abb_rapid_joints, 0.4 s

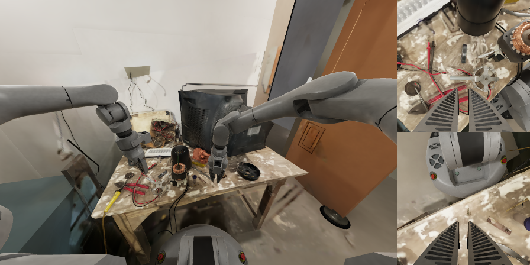R joints 36 -24 -130 -88 4 20 55, 353 -80 32, 1 1 -100, 21 98 1, 18. L joints -38 69 108 -104 -107 79 11, 332 310 128, 12 -7 -99, -53 -85 0, 19. Base. Camera -121 26 589, 89 -1 -45, 0 -100 1
T_ROB_R: MoveAbsJ [35.6,-24.0,-130.3,-87.8,4.0,20.4,54.8], vmax, fine, tool0;
T_ROB_R: g_MoveTo 17.5;
T_ROB_L: MoveAbsJ [-37.6,69.3,107.6,-104.3,-106.7,79.4,11.0], vmax, fine, tool0;
T_ROB_L: g_MoveTo 19.4;
Set_base [0.0,0.0,0.0];

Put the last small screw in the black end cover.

T_ROB_R: MoveAbsJ [35.9,-24.0,-129.9,-89.6,4.3,19.1,55.2], vmax, fine, tool0;
T_ROB_R: g_MoveTo 18.4;
T_ROB_L: g_MoveTo 19.3;
